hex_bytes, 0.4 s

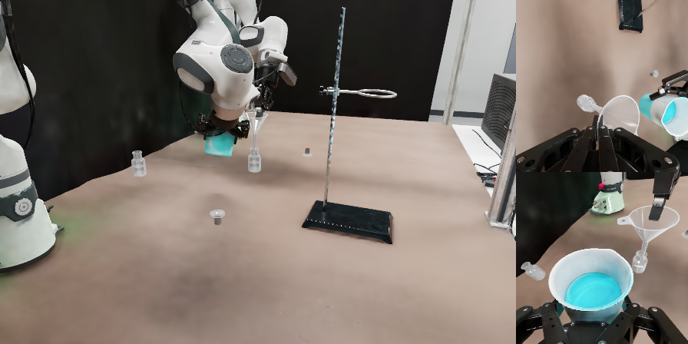R -112 272 980, -20 69 69, 98 17 11, 84. L 5 242 1157, -20 86 -46, -40 -50 -76, 3. Camera 430, 0 36 93, 100 0 0

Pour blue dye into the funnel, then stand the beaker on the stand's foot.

5A7437681A767845837FE75A9ED66F7F86FC9CDFFF
